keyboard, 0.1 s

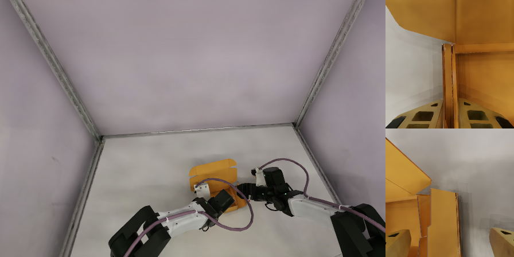R 202 830 396, -50 72 48, 86 47 19, 67. L 15 849 340, -11 83 55, 98 0 20, 9. Camera 884, -2 73 68, 100 3 0

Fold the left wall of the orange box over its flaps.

R> a1 f3 x1 L> x2
